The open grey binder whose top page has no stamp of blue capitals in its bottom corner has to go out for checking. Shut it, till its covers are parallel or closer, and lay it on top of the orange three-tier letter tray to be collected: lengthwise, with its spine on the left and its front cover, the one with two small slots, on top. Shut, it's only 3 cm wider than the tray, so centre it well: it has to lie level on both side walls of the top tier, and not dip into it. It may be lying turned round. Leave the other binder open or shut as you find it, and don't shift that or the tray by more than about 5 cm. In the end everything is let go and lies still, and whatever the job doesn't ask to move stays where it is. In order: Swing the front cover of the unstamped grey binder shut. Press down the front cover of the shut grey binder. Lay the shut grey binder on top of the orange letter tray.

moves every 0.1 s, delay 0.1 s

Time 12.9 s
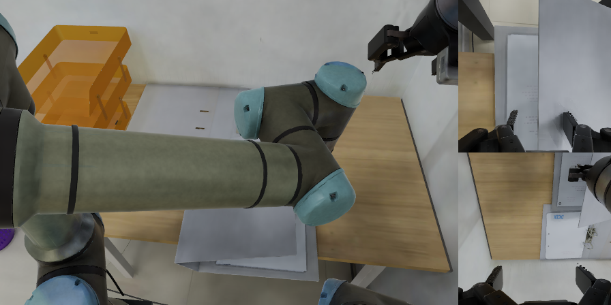C552 R568593361505588548401499512087 L529667346489599501401489509056

L520537500500500495500
L516536500499500495500
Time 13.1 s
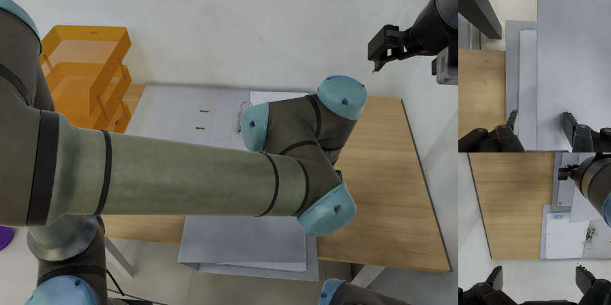C552 R568593361505588548401499512087 L534675346493600501401493509056

L513532500499501495500
L511530500499500495500
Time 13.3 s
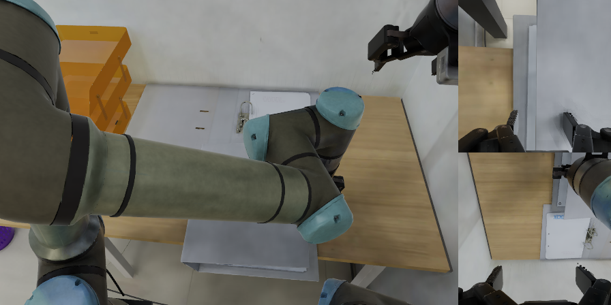C552 R568593361505588548401499512087 L536679346496600500401496509056

L507522500500500497500
L504516500
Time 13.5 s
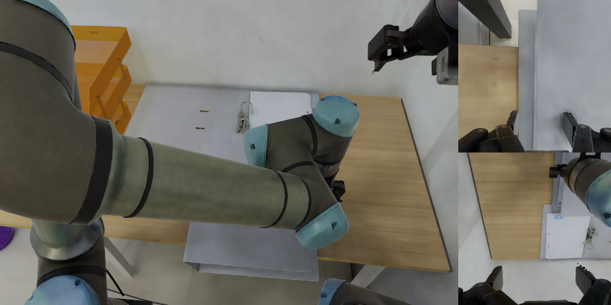C552 R568593361505588548401499512087 L538684346499600500400499509056

L502508500
L501504499
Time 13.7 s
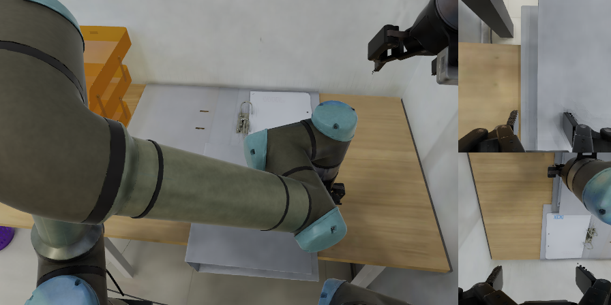C552 R568593361505588548401499512087 L538686346499600500400499509056

hold
hold
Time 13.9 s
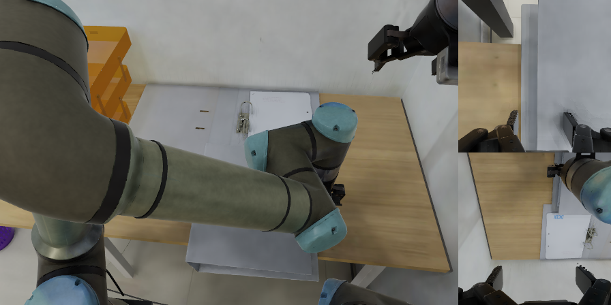C552 R568593361505588548401499512087 L538686346498600500400498509056

hold
hold
L498494499501504501472
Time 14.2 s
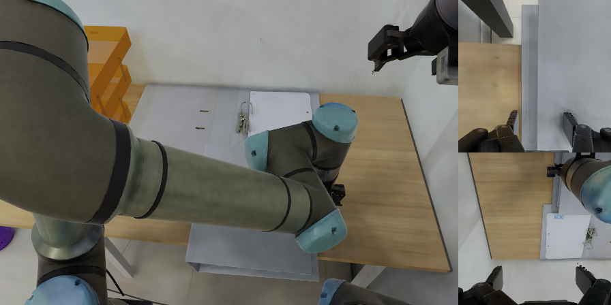C552 R568593361505588548401499512087 L538686346498600500400498509056

L496488498503508502472
L493471495507517506474
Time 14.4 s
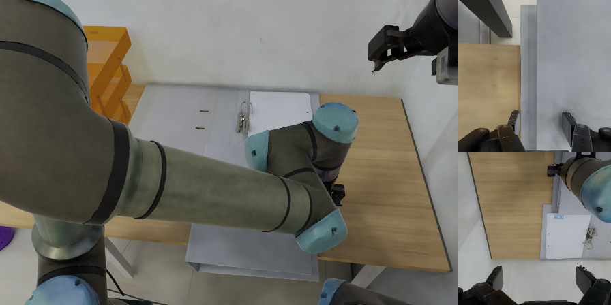C552 R568593361505588548401499512087 L537684346497600502401497513036

L491459493510523509492
L485454489512530511500
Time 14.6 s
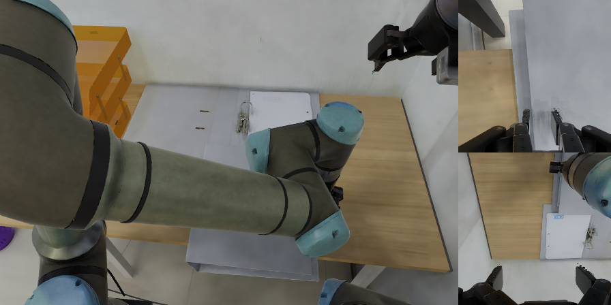C552 R568593361505588548401499512087 L536678345493599508404491526028

L481458488512532512500
L474468485513533512500
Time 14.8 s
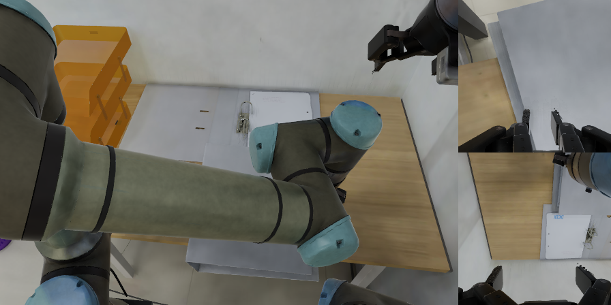C552 R568593361505588548401499512087 L532670343488598518412482543028

L471475484513533513500
L467480482514534513500
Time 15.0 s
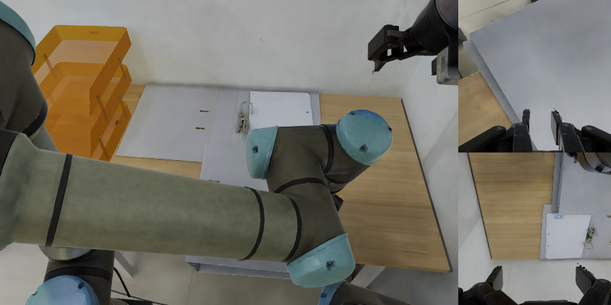C552 R568593361505588548401499512087 L526664339485594532428468561028

L468480482514534513500
L467480482514534513500
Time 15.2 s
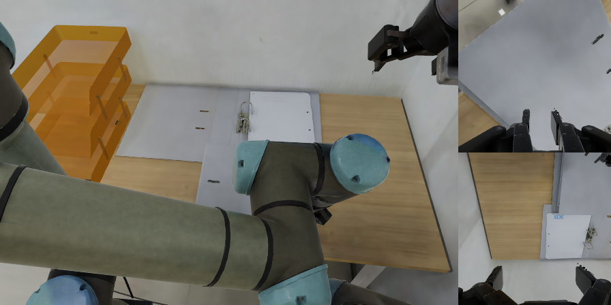C552 R568593361505588548401499512087 L520660336486589543445457572028

L468480482513534513500
L469484481514532513500
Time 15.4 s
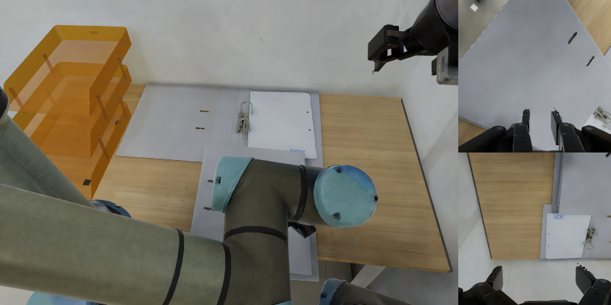C552 R568593361505588548401499512087 L515658334488585551460449576028

L471488479515530512500
L477499475518524510500
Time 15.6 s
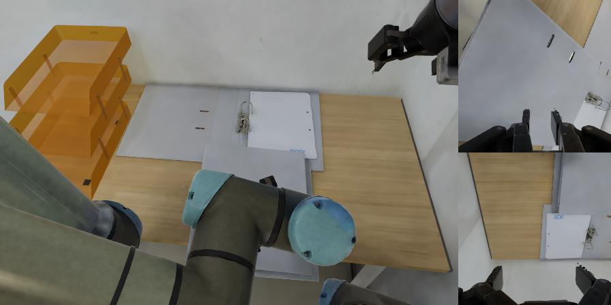C552 R568593361505588548401499512087 L509655330493579561479439577028

L481507471519520509500
L488522466522513507500
